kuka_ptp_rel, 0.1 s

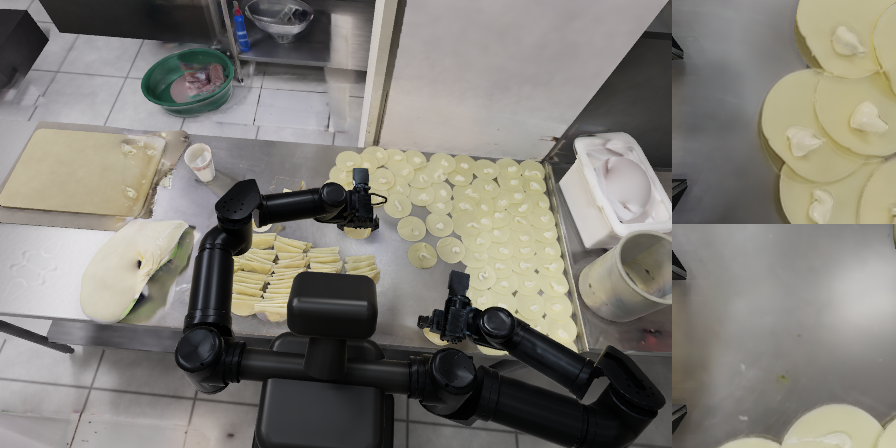R joints 100 -76 -70 -150 -137 26 -67, 183 -298 4, 11 -2 -99, -19 -98 0, 87. L joints 99 170 83 -74 159 19 75, 479 -53 4, 16 1 -99, 6 -100 0, 85. Camera -118 -15 1148, 47 2 -88, 8 -100 2

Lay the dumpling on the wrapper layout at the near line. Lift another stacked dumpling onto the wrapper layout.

R: PTP_REL {A1 0.00, A2 0.02, A3 -0.01, A4 -0.04, A5 -0.04, A6 -0.02, A7 -0.08}
R: GRIP(102.5)
L: PTP_REL {A1 -0.01, A2 0.15, A3 0.05, A4 0.34, A5 0.24, A6 0.27, A7 0.11}
L: GRIP(98.1)
